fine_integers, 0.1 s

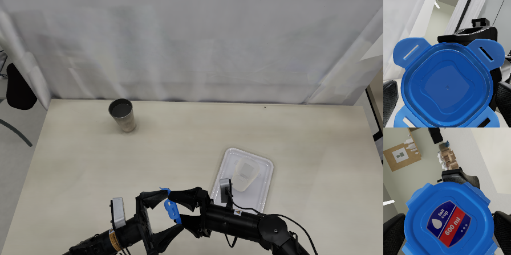R 197 -6 334, 26 94 -22, -39 -10 -91, 87. L 192 11 328, 43 -88 21, -86 -33 40, 99. Camera 64 -37 992, 47 0 -88, 1 -100 1
19667,-560,33444,-17013,5571,600,8747,19230,1121,32845,14067,-5062,13296,9882

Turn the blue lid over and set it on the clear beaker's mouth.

19667,-561,33444,-17013,5571,600,8020,19136,1334,32779,14157,-5140,13277,9940
